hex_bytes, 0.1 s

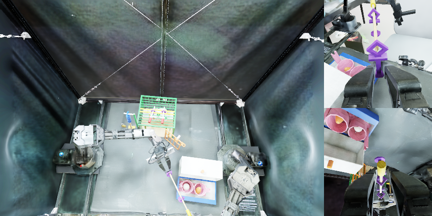R 144 946 -75, -18 91 38, -90 0 -44, 13. L 53 993 112, 42 25 -87, -90 3 -43, 8. Camera 1234, 2 90 44, 100 -2 0

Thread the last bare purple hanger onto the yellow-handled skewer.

800800800800800800FFF800800800800800800FFF
